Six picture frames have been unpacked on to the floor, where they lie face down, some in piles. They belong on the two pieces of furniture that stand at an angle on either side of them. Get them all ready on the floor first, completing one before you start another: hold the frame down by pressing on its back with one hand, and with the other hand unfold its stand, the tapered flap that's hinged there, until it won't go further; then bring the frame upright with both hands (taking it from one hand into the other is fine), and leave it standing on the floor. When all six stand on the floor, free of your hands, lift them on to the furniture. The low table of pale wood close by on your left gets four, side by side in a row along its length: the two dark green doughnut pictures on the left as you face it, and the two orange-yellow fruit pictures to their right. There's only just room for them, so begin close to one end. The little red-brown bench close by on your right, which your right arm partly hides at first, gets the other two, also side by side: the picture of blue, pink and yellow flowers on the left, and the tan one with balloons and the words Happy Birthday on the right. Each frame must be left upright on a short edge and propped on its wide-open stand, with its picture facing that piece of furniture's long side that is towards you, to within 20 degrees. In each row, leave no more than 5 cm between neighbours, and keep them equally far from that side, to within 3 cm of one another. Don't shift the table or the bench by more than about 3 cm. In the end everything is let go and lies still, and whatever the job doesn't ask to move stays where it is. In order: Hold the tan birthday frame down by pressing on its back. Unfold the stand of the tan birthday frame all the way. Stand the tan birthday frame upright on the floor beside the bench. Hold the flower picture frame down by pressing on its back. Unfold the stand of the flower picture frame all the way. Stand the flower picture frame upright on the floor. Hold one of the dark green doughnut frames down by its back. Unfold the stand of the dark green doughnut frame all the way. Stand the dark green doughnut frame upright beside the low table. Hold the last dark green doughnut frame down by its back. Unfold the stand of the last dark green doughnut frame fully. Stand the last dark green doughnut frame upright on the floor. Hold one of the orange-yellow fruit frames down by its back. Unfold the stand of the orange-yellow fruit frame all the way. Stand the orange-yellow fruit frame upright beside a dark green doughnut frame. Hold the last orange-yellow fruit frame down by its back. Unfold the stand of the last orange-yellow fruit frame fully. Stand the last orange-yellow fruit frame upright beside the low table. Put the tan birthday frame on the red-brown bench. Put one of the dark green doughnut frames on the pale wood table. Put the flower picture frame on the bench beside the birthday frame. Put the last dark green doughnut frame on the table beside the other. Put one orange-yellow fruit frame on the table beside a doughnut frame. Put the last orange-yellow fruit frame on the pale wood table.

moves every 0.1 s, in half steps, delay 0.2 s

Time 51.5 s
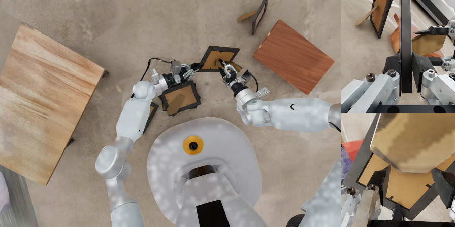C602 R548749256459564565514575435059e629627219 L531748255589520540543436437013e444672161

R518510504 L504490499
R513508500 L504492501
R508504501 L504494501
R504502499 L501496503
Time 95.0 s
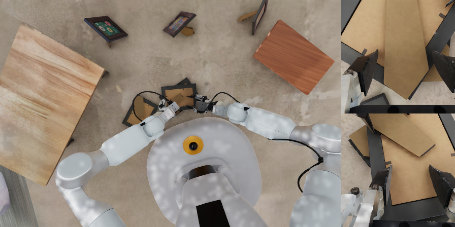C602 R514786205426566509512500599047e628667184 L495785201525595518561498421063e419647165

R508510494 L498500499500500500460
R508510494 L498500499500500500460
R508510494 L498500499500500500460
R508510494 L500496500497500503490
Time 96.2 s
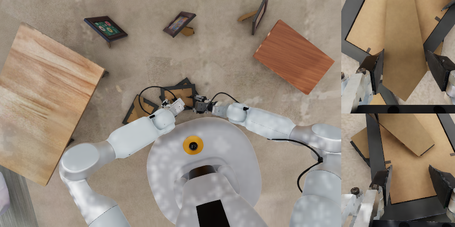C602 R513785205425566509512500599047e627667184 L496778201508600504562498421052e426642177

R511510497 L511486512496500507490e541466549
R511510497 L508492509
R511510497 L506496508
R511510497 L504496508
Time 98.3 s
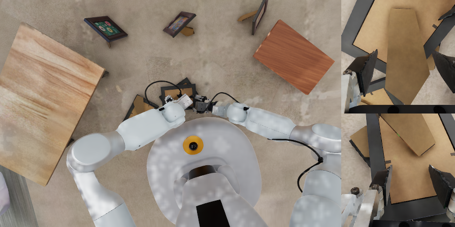C602 R514786205426566509512500599046e627667184 L498775204501600499562499421068e435637187

R508508496 L499500496
R508508496 L503506499501500496500
R510508495 L505510504504500493500
R509508497 L512522510511500485500e499492504
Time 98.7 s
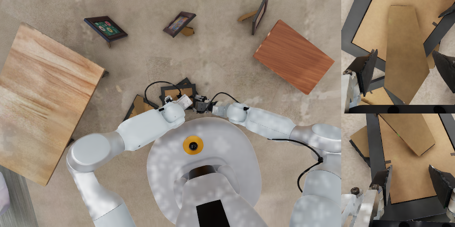C602 R514786205426566509512500599046e627667184 L498775203501600499562498421068e434637187

R508508496 L518532516518500476500e495500496
R508508496 L510536516519502479500
R509508497 L510536514519500479500
R509508497 L510526507514500483500
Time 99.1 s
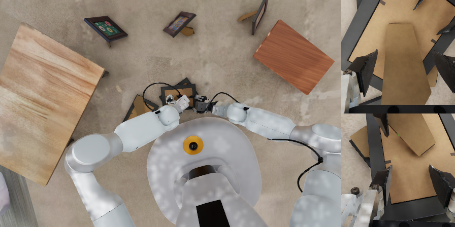C602 R514786205426566509512500599046e627667184 L502779206515598509561498421068e433638186

R508508496 L501518503507498492500
R508508496 L500508506
R509508497 L499504504e493508489
R509508497 L500500506e494506492
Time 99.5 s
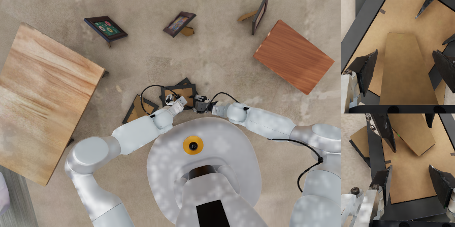C602 R514786205426566509512500599046e627667184 L504784207525595517561498421068e431642182

R508508496
R508508496 L501498504
R509508497
R509508497
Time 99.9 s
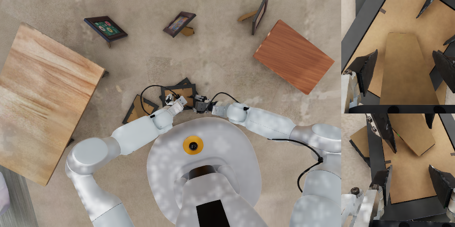C602 R514786205426566509512500599046e627667184 L504784208525595518561499421068e430643181

R508508496
R508508496
R509508497
R509508497
R508508496
R508508496
R509508497 L500500500500500500460
R509508497 L500500500500500500460
R508508496 L500500500500500500460
R508508494 L500500500500500500460
R510508495 L500500500500500500460
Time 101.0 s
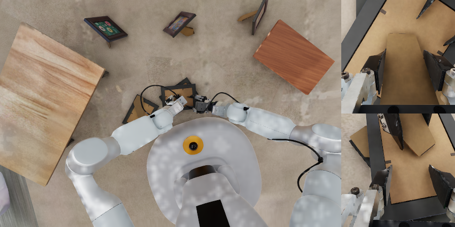C602 R514786205425566509512500599046e627667184 L504784208525595518561498421046e430643181

R509508497 L500500500500500500460
R508508496
R508508494
R508508496
R508508496 L500500500497500501490
R508508496 L500498500493500508490
R508508496 L501494503489502515490
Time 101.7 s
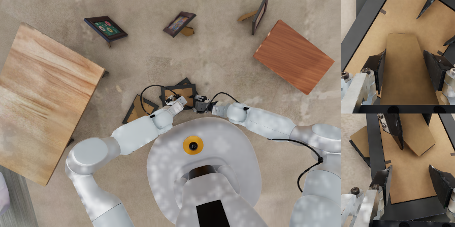C602 R514786205426566509512500599046e627667184 L504784208525595517561498421046e431643181

R509508497 L503494503486502519490
R509508497 L503492503486500519490
R509508497 L505492504486500517490
R509508497 L506492506486500517490
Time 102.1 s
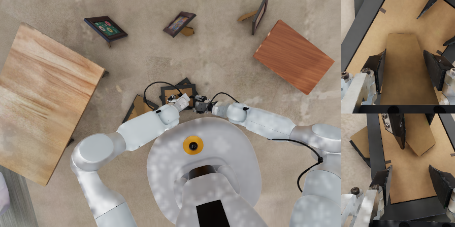C602 R513785205425566509512500599046e627667184 L504783208514599509561498421046e436642185

R516498497 L506494506489500515490
R520486496 L506494506490500512490e547486530
R528458496 L504496508496500507490e536482526
R526430498 L499496508
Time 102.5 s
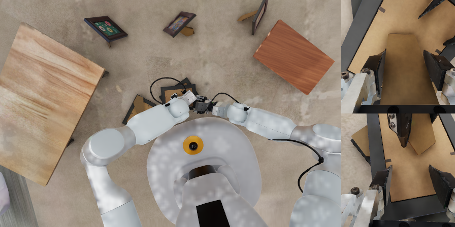C602 R515785204426567508512500599046e629666184 L505782208503600499561498421046e443641190

R532414504489506509500 L494476500503494499490
R541414511478512516500 L495454496504488495490
R556422522468518521500 L496430499504482493490e451450497
R564428524461522525500 L501418496506476489490e447444496
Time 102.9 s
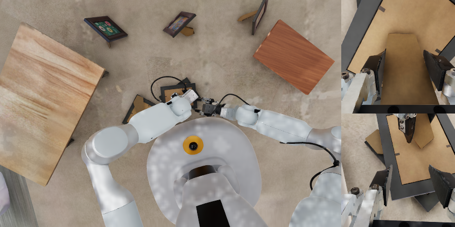C602 R523774203425566506514507599046e638657184 L504779209501600500564499423046e444637192

R562440530461522525500 L499424497507476490490
R560452529459522525500 L496438492507476492490
R545462529459524525500e510498480 L504450493507476490490
R537470529459524525500e503510478 L506456495507476490490e464476482
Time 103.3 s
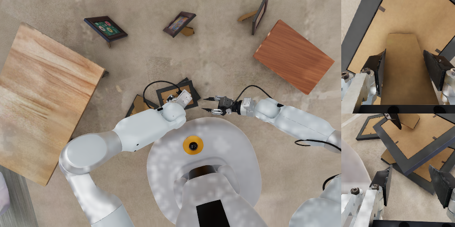C602 R535760205415553499524540588046e646648183 L501765210506600506577499436046e433629190

R517478524458524527500 L501464496507476490490e469480484
R505486525458524527500 L499468497507478492490
R484488524458524527500 L494476494505476491490
R471488524457524524500 L501476498507476490490
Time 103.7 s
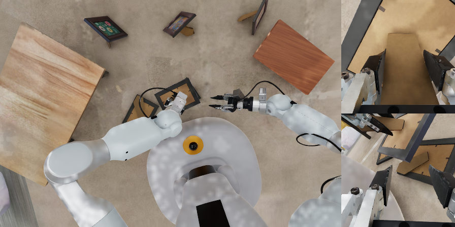C602 R541754209407536499527571566046e646650179 L501757210511598513587497451046e425625185

R459486525459522525500 L500484494507476492490
R455484523462520526500 L505488491505478491490
R462488520475516519500 L504492493502484492490
R472490514484510512500 L504496495502490494490e486514479
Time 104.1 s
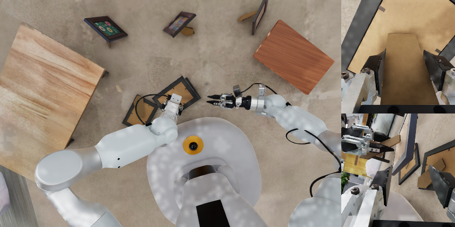C602 R536752213402520505521591535046e641658177 L499754210513597521594494467046e419626180

R484492512494506506500 L505498497e492512487
R490492512 L506498495
R495492509 L507496498
R495492509 L506498500
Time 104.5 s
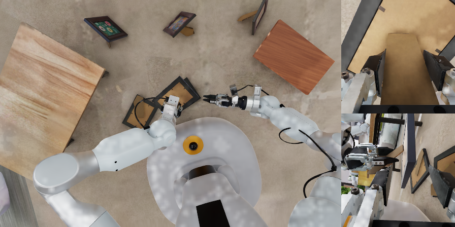C602 R532752214402515509517596523046e637662176 L499753209515596523596492473046e417628176

R495492509 L504498499
R496494507
R497494503
R497496503
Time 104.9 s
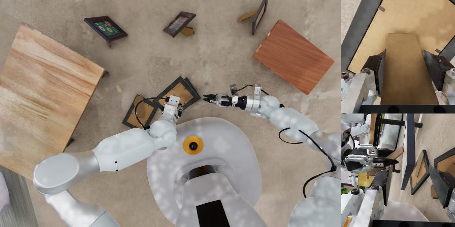C602 R532751214402514510516596523046e637662176 L499753209515596523596492473046e417628176

hold
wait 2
R491504501
R480506502498500499500
R461510502497502501500
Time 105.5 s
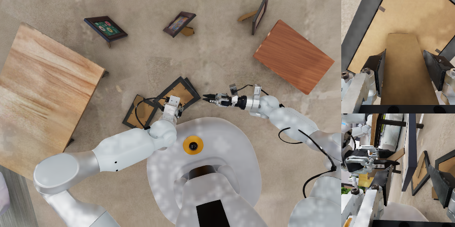C602 R532751215401514510516596524046e637662176 L499753209515596523596492473046e417628176

R449512503
R447512502
R451508503
R466506502
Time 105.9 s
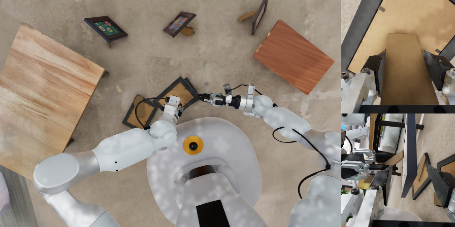C602 R524753216402513511515596522046e633666176 L499753209515596523596492473046e417628176

R477504499
R492506498
R497506497
R499504496
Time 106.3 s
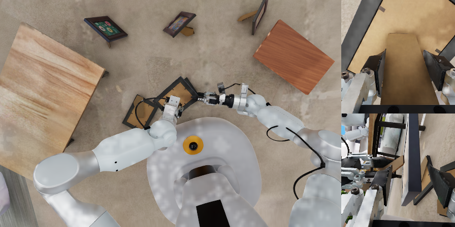C602 R518753217401513512515596523046e630668177 L499753209515596523596492473046e417628176

R499502496
R501502496
R501502496
R501502496
hold
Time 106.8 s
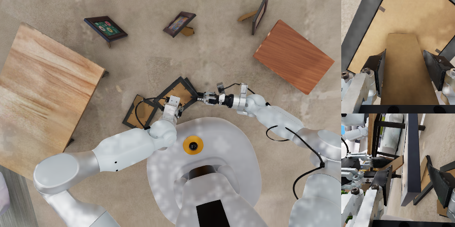C602 R518753217401513511515596523046e630668177 L499753209515596523596492473046e417628176

hold
R501502498498500499460
R500500500498500499460
R500500500500500500464
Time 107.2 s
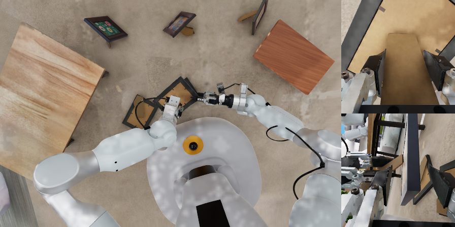C602 R518754216401513511515596522041e630668177 L499753209515596523596492473046e417628176

R500500500500500500483
R500502500500500500487
R500502500500500500487
R500502500500500500487
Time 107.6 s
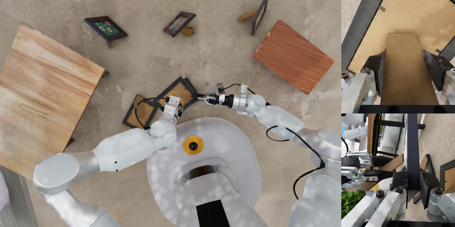C602 R518754216401513511515596522014e630668177 L499753209515596523596492473046e417628176

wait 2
L501496503
L501494504
L500494506
L502492507
L503494505
L503494505
L503494505
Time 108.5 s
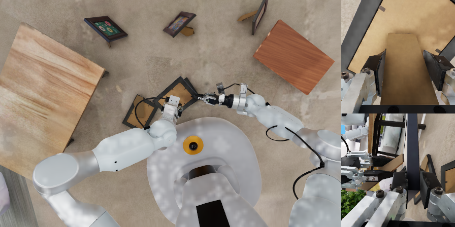C602 R517753216401513511515596522014e630668177 L499753209515596523596492473046e417628176

L503494505
L503496505
L503496505
L503496503
R503504499 L503498503
R503504499
R503504499
R503504499
R503504499
R503504499
R503504499 L502500501500500500532
R501504498 L502500501500500500532
R501504496 L501500498500500500528
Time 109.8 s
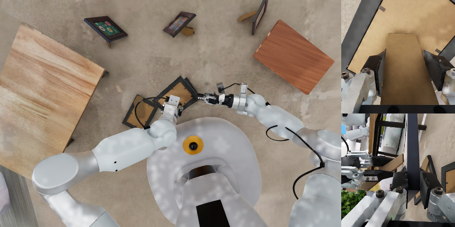C602 R517753217401512511515596522014e630668177 L499752210515596523596492473047e417627176

R494488498 L488510486497500503512
R494490500 L487510488
R496492501 L492506493
R496494501 L495504496
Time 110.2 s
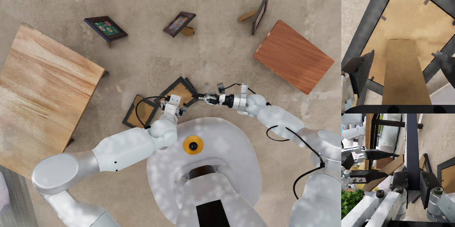C602 R518755216402514511516596522013e630668177 L500751211516596524596491473076e417627177

R497496501 L496504499
L496502499
L498498499
R499498502 L495462490
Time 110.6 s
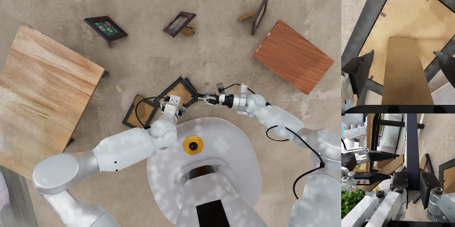C602 R518754216401513511516596522013e630668177 L500752210515596524596492473077e416627176

R499498504 L491428482
R488494517509498492490 L495424484503506499500
R479490533519496485490 L501434484503510499500
R465474556534494479490 L506470487503516499500e484486484
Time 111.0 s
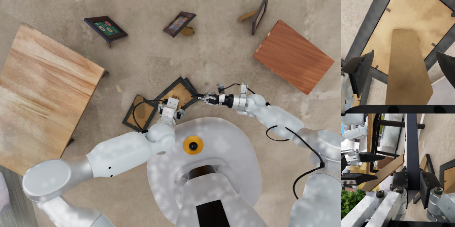C602 R517754217402514511517596523013e630668178 L497744208514596523596492473077e413623174

R456470572543492472490 L510498495503520499500e495502494
R446460579545490470490 L511518497502522501500
R441458580548490469490 L510524503504524501500
R439460579548490469490 L511526504504524501500
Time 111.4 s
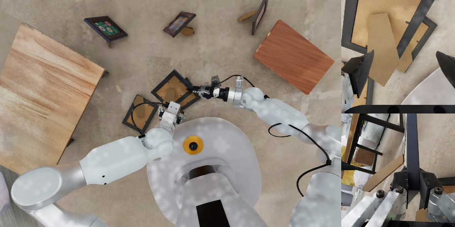C602 R511752227405530511532583545013e632664183 L498739206517596523592492462077e411619172

R436464576548490469490 L510526503501522503500
R435468574548490467490e469502538 L511526504501524503500
R430470570548490467490e459510537 L511526506504524501500
R427474571548492469490 L509524505504522501500
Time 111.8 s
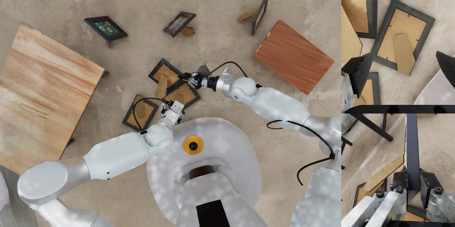C602 R500748243415549518546553571013e629660192 L501744206520596521584494446077e414620176

R427478571549490469490 L509524505502522501500
R426486567548490469490 L509520505502520501500
R424492566548490469490 L505518506503516503500
R427500565548492469490 L505512504501512503500
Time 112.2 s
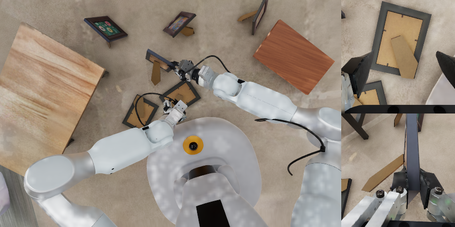C602 R488746256427561532549513586013e619663200 L503749207523595519574496433077e417620179

R430506564546492468490 L504506501500508500500
R445518548533494477490 L501502503
R459524537524496484490 Le511488512
R485530522513498492490 Le510488514
